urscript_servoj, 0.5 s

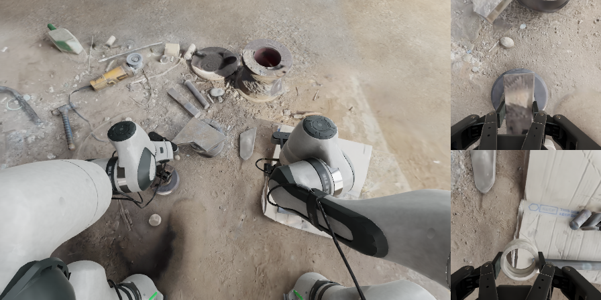R joints 24 -14 -8 -155 -3 141 24, 378 -195 166, 0 1 -100, -12 -99 -1, 59. L joints 95 -8 -105 -152 -19 153 38, 415 252 95, 0 -1 -100, -53 -85 0, 47. Camera 150 3 893, 42 -1 -91, -1 -100 0
servoj([0.4230, -0.2499, -0.1443, -2.7140, -0.0450, 2.4622, 0.4226]) # right
rq_move(86) # right
servoj([1.6548, -0.1459, -1.8367, -2.6597, -0.3252, 2.6748, 0.6559]) # left
rq_move(122) # left

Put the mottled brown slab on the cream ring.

rq_move(200) # right
servoj([1.7442, -0.1838, -1.9371, -2.6489, -0.3993, 2.6811, 0.7106]) # left
rq_move(236) # left
